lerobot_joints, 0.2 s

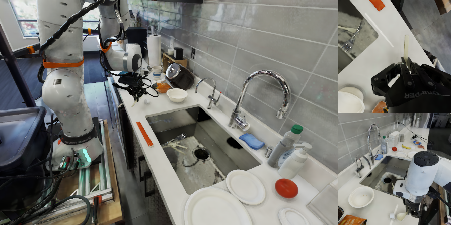R joints 1 11 43 -147 -21 154 8, 299 321 235, -1 -3 -100, -80 60 -1, 13. Camera 132 -616 787, 32 76 -57, 93 -36 5
{"j1.pos": 0.5, "j2.pos": 11.3, "j3.pos": 43.4, "j4.pos": -147.2, "j5.pos": -20.5, "j6.pos": 154.0, "j7.pos": 8.3, "grip.pos": 15}

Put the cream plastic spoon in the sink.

{"j1.pos": -0.8, "j2.pos": 9.0, "j3.pos": 44.5, "j4.pos": -149.1, "j5.pos": -18.7, "j6.pos": 154.0, "j7.pos": 6.1, "grip.pos": 0}
